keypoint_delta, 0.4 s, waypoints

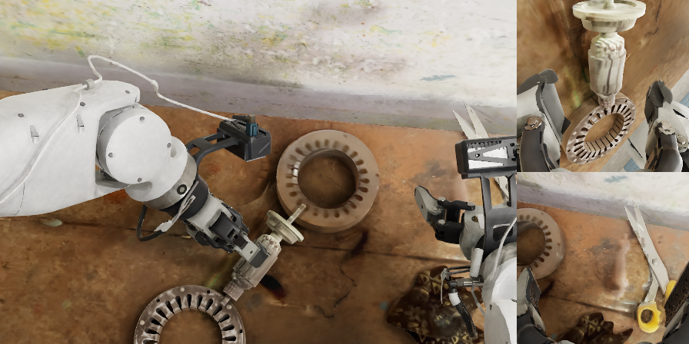R 246 846 257, -7 61 79, 100 -2 10, 120. L -24 939 206, 50 82 -29, 61 -57 -55, 73. Camera 1003, 0 95 30, 100 0 0

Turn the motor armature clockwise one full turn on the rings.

L491437515514506516485509542
